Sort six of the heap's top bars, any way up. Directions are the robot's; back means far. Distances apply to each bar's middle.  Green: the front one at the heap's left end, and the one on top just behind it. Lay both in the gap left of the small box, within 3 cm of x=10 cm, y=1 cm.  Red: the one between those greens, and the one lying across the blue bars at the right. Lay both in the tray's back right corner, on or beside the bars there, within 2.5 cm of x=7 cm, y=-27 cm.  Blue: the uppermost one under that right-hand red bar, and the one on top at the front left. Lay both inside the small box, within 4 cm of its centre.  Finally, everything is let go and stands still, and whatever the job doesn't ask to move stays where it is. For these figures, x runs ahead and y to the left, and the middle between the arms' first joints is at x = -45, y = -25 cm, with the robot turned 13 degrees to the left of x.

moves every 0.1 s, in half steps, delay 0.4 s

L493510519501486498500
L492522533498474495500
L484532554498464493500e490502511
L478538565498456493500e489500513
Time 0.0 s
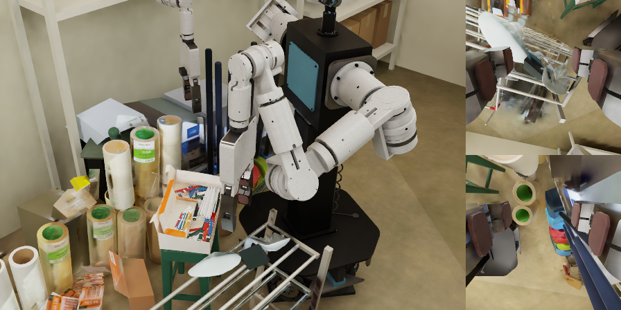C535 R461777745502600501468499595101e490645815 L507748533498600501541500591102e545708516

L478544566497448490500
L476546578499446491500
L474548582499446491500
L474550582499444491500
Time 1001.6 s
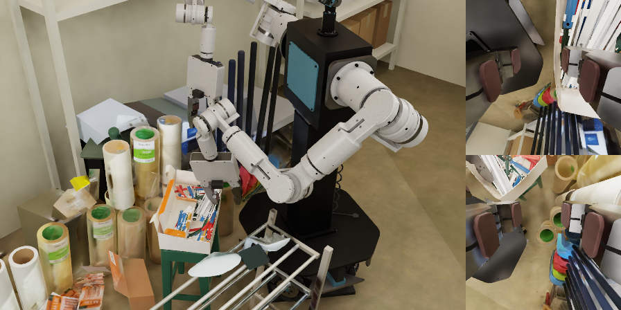C535 R472779697491599490429500570071e469655786 L498827645517593532403511520079e542749563

hold
L497500503
L497498503
L497498503
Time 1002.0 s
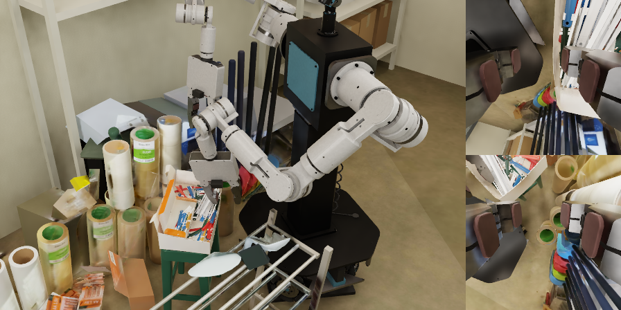C535 R472779697491599490429500570070e469655786 L497827645518593532403512519079e541748564

L497500503
L496500505
L497500503
L497498503
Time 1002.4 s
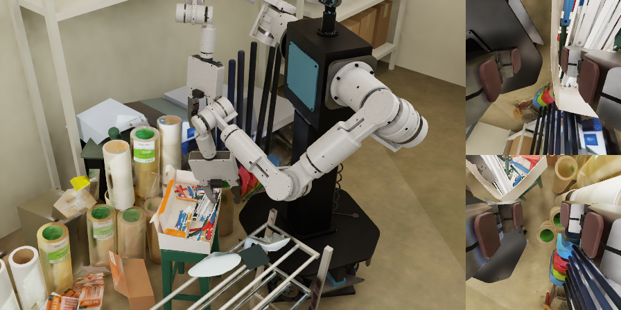C535 R472779697491599490429500570070e469655786 L497827646518593532403512519079e541748565

hold
hold
hold
hold
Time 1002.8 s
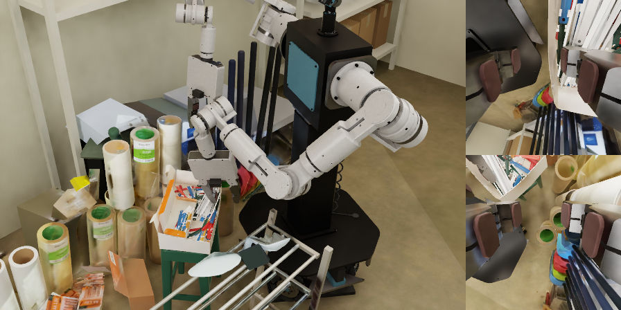C535 R472779697491599490429500570071e469655786 L496827647518593532403512519079e540747566

hold
hold
hold
hold
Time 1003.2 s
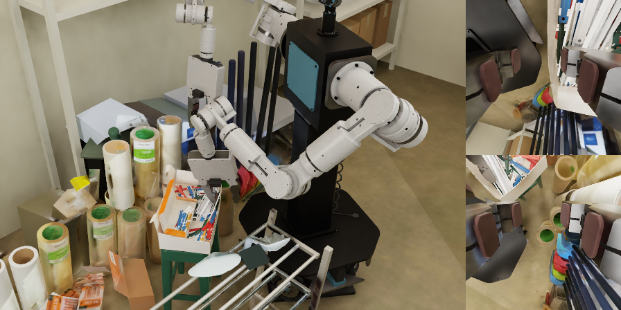C535 R472779697491599490429500570070e469655786 L496827647518593532403512519079e540747566

hold
hold
hold
hold
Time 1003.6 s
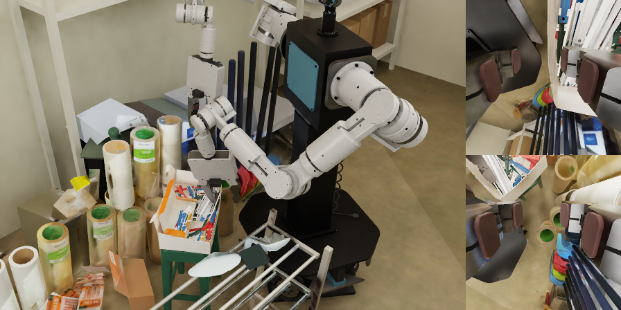C535 R472779697491599490429500570070e469655786 L496827647518593532403512519079e540747566

hold
hold
hold
L500494500
